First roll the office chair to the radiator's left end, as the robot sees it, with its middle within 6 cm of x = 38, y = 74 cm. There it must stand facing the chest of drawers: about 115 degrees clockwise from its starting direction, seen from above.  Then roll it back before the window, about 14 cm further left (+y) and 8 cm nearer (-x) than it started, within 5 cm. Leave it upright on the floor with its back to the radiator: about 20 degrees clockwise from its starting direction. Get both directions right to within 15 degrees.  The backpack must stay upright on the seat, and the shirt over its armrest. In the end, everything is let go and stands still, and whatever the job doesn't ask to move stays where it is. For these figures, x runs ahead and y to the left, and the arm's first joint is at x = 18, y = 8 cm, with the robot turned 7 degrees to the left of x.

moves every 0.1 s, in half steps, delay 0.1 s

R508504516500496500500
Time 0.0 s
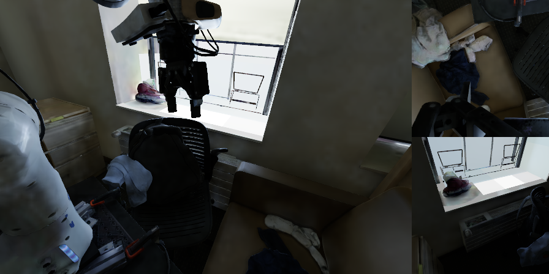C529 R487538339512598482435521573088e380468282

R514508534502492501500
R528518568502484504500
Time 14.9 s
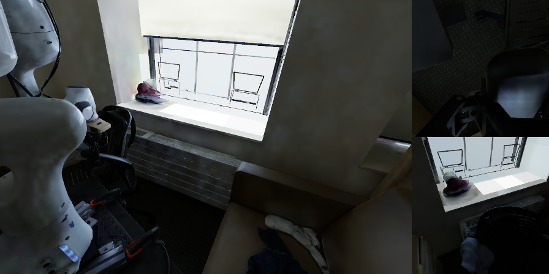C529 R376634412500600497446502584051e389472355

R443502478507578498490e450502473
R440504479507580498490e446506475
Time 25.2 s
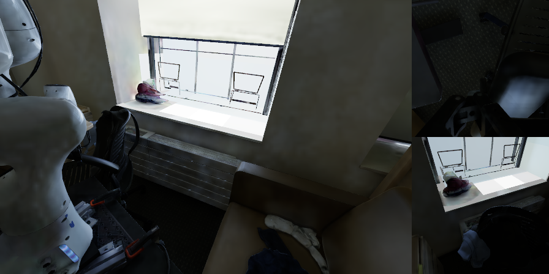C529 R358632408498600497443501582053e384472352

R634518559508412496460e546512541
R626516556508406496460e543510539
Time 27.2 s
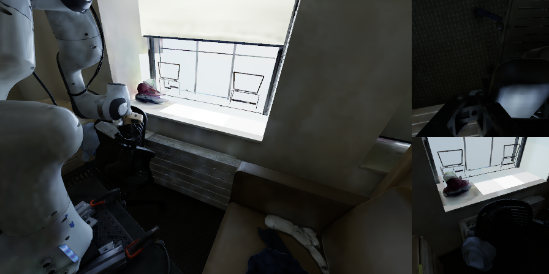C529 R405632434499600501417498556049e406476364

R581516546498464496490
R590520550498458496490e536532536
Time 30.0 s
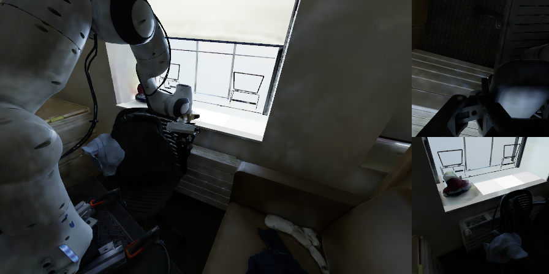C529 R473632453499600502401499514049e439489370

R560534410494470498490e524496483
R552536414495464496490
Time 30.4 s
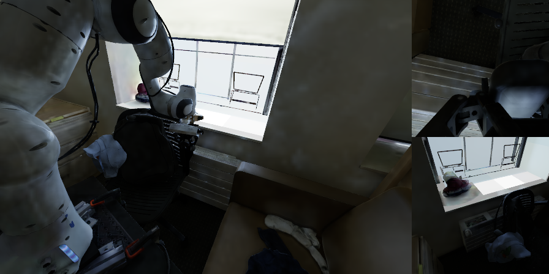C529 R477632450499600502402498518049e442489369

R562538396495464496490e523494480
R559532396492466497490e519492482
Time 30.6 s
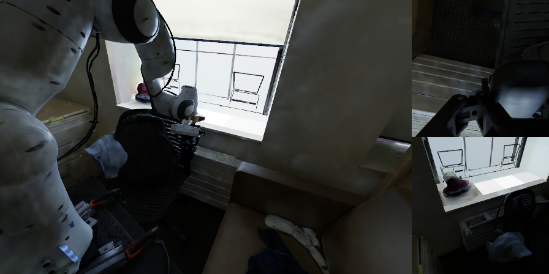C529 R480632448499600503402498518049e443488368

R553536400494462495490
R546540406492464497490
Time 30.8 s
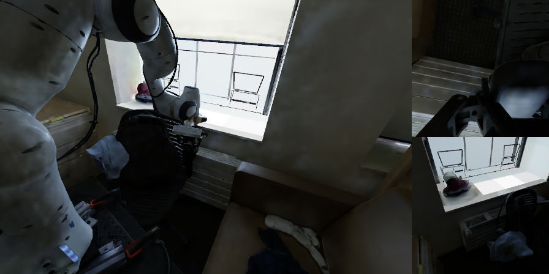C529 R482632446499600503402498518049e444488367

R535542420494466498490
R523536432494466498490
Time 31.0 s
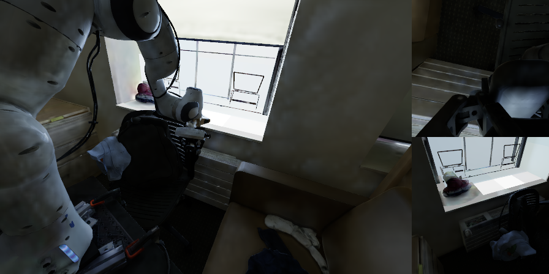C529 R486633440499600502401499517049e445487365

R513540441494466498490
R505542448496464499490
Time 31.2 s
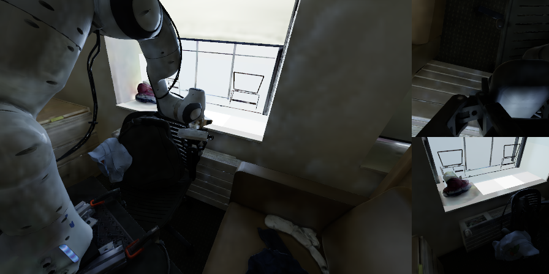C529 R489633438499600502401499516049e446487364

R499542453496466499490
R497538455496462499490e505508504
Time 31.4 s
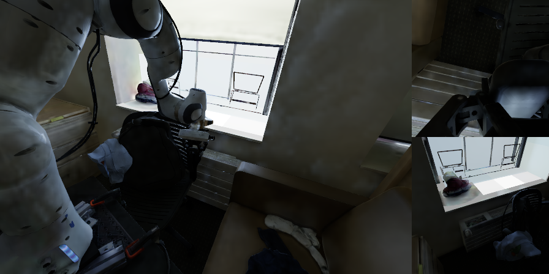C529 R490633437500600502401499516049e446486364

R499538453496456499490e506508502
R499538453496458499490
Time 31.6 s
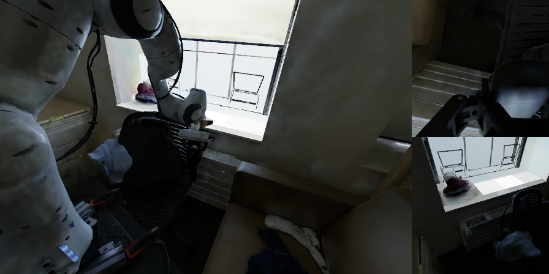C529 R490633437500600502401499515049e447486363

R497538455494458498490
R497538455494460498490
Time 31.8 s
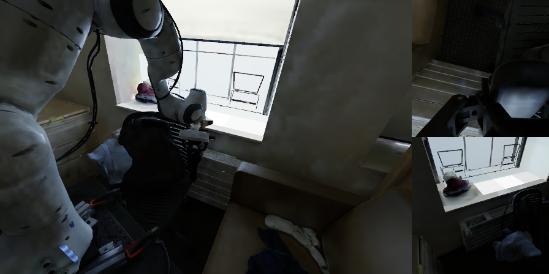C529 R490633436500600502401499514049e447486363

R496536456494460498490
R500500500500500500490
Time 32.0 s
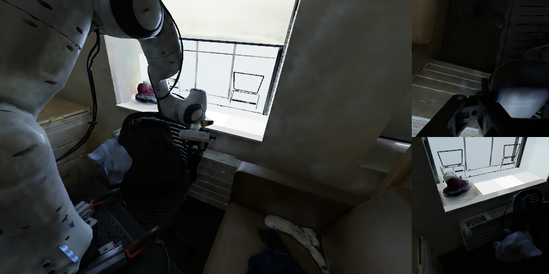C529 R490633436500600502401499514049e447486363

hold
hold
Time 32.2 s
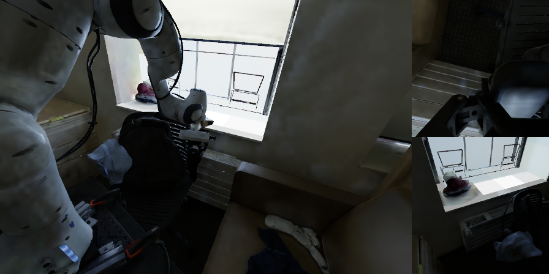C529 R490633436499600503401499515049e447486363

R500500500498494499490
R500500500498492499490
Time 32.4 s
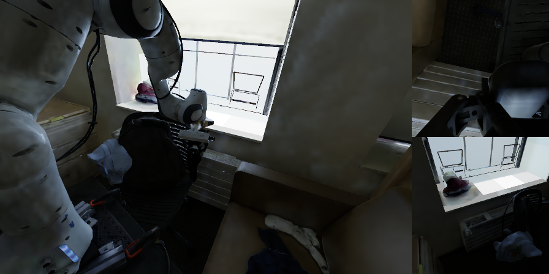C529 R490633436499600503401499517049e447486363

R500500500498490499490e504500498
R500500500498490499490e507500495
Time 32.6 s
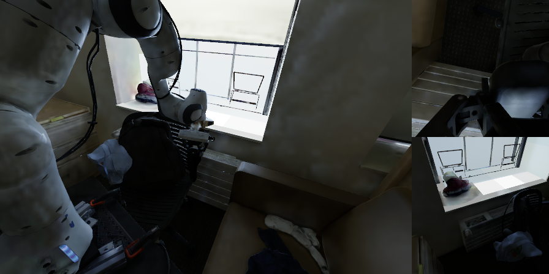C529 R490633436499600503402499518049e446486364

R500500500500490500490
R500500500500490500490
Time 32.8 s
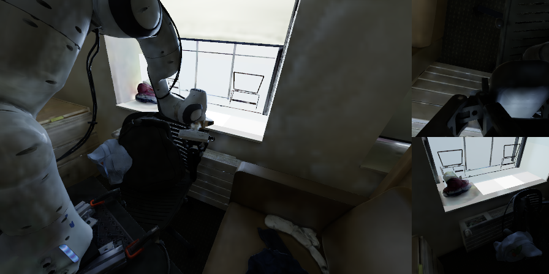C529 R490633436500600502402499518049e446486364

R500500500500490500540
R500500500500490500540
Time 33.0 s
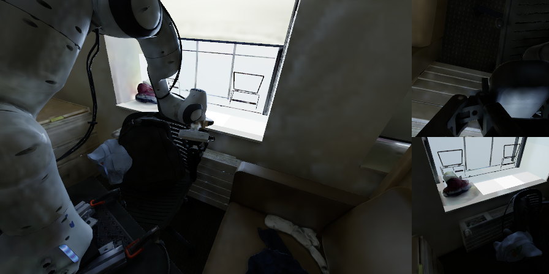C529 R490633436500600502401499517049e446486363

R500500500500492500540
R500502497500498500531
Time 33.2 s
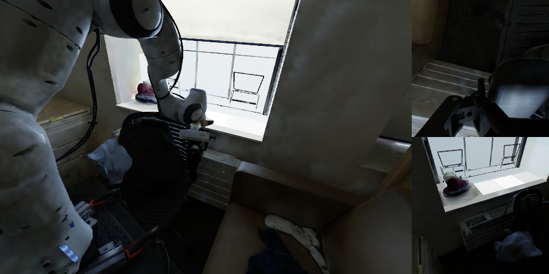C529 R490632436500600502401500514057e447486363

R499504494500502500521
R499504494499504502511
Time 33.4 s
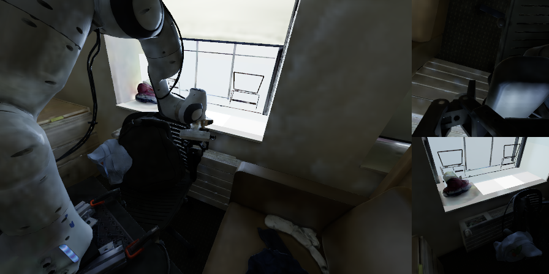C529 R490632437500600503401500512077e447486363

R498504496
R498504496
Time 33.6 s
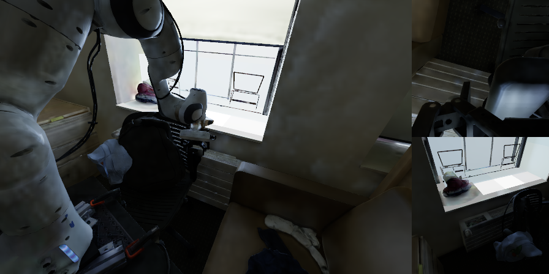C529 R491632436500600502401500512088e447486363

hold
hold
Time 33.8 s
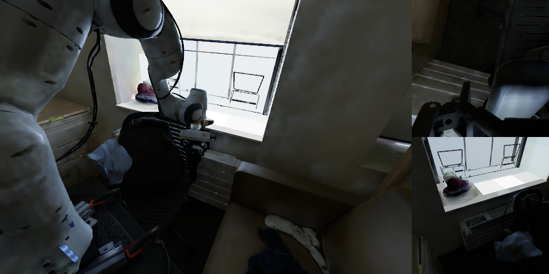C529 R491632436500600502401499512088e447486363

hold
hold
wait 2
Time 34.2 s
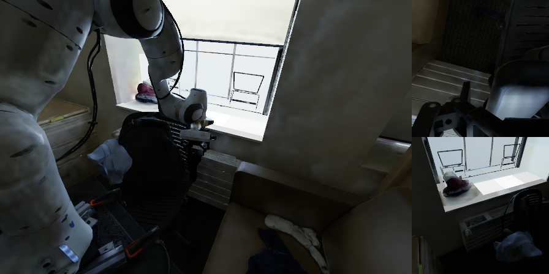C529 R491632436500600502401499513088e447486363

R497482500
R497462500
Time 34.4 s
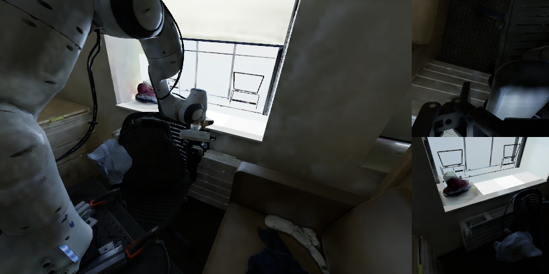C529 R491632436500600502401499513088e447486363

R499422502
R499384502
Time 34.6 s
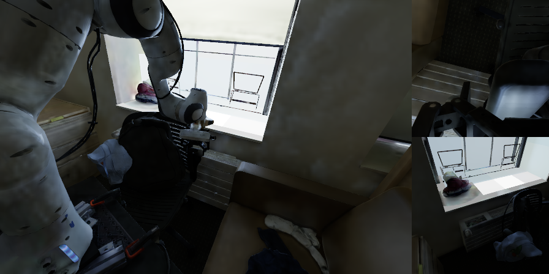C529 R491631436499600502401499513088e447485362

R497352500
R495336496
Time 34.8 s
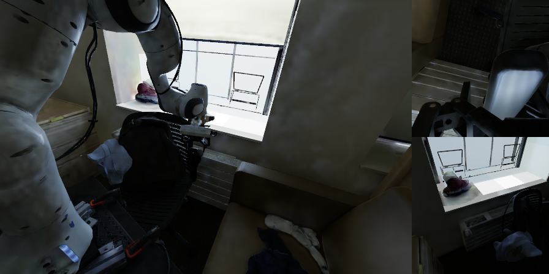C529 R491624437499600502401499514088e445482360

R492336491
R490344487
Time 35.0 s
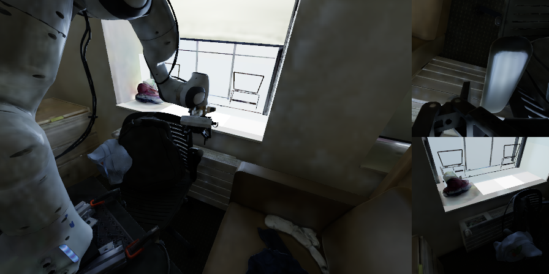C529 R491616438499600502401499514088e443478357

R491392485
R491438485
